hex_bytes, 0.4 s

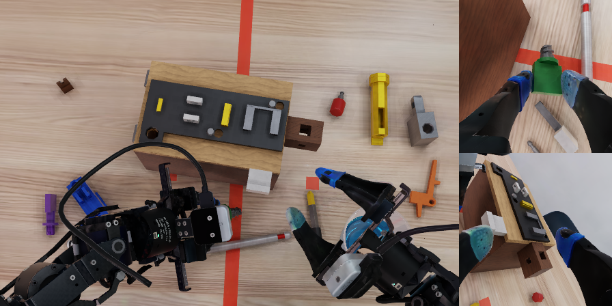R 90 643 112, -75 6 66, 46 -67 58, 60. L -18 769 100, 64 72 27, 17 21 -96, 28. Camera 819, 0 97 24, 100 0 0

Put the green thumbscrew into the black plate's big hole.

90481873D68B7D84C3A49AAA7F866176C7BD573FFF
